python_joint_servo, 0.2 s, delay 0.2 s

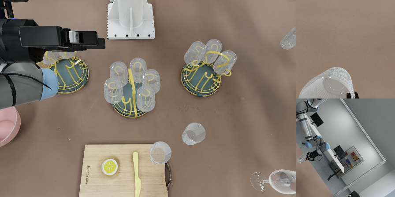R joints 61 -36 62 36 128 -5, 594 -65 539, 1 100 0, 58 -1 81, 87. L joints -85 -80 -77 -115 -136 -94, 376 922 95, -7 0 -100, 100 -1 -7, 7. Camera 834 -16 815, -40 9 -91, 7 100 7
right.servo_j([1.072, -0.621, 1.090, 0.629, 2.238, -0.081])
right.gripper.move(0.087)
left.servo_j([-1.481, -1.391, -1.343, -2.005, -2.377, -1.644])
left.gripper.move(0.007)

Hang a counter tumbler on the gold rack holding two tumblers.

right.gripper.move(0.088)
left.servo_j([-1.502, -1.387, -1.376, -1.956, -2.378, -1.615])
left.gripper.move(0.000)
